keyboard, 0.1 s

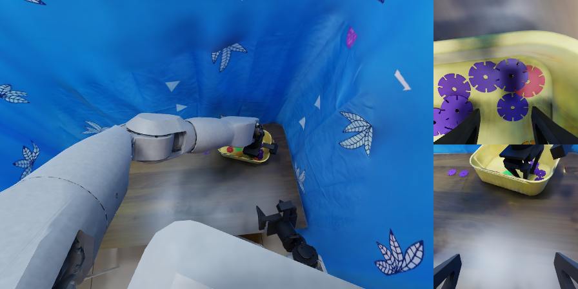R 196 806 98, -26 57 78, 96 11 24, 88. L 176 941 364, 16 99 -5, -34 1 -94, 49. Base. Head 20 66. Camera 968, 0 92 39, 100 0 0

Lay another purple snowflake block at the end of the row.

R> z2 L> f2
